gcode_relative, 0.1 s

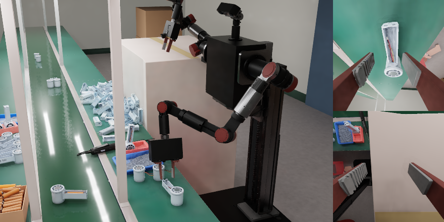R 184 -480 483, 31 0 -95, -1 -100 -1, 70. L 452 274 88, 6 34 -94, -100 2 -5, 45. Camera 943 1615 903, -32 -88 -34, -94 34 0

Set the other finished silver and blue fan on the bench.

T2 G91 G1 X2.5 Y0.0 Z5.1 A-3.6 B-0.6 C-1.1 S45.5
